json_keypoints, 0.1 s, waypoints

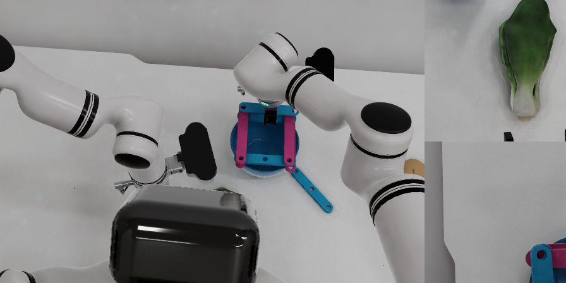R 502 -102 135, 35 -8 -93, -94 -1 -35, 21. L 276 100 114, 8 3 -100, -94 -34 -8, 61. Camera -74 -33 1055, 47 4 -88, 9 -100 0
{"right": {"points": [460.6, -92.0, 246.8, 521.4, -101.6, 141.7, 482.7, -101.8, 127.4]}, "left": {"points": [266.1, 96.6, 233.4, 237.4, 85.9, 110.4, 313.6, 113.5, 117.1]}}

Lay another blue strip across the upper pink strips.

{"right": {"points": [460.2, -90.5, 247.9, 514.6, -99.2, 140.3, 488.8, -99.4, 130.8]}, "left": {"points": [266.6, 96.4, 233.7, 237.5, 85.4, 110.8, 314.5, 112.8, 117.4]}}
